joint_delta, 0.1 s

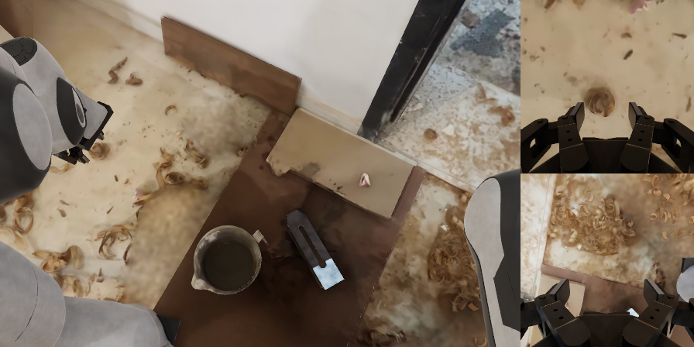R joints -8 -42 -12 -161 -9 119 33, 295 -339 260, 0 0 -100, -100 0 0, 85. L joints 8 9 20 -152 -8 159 90, 359 435 49, -2 -1 -100, -98 18 2, 52. Camera 59 -19 946, 34 8 -94, 24 -97 0

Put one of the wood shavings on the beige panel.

R500500500500500500500501 L504504495496482523512500
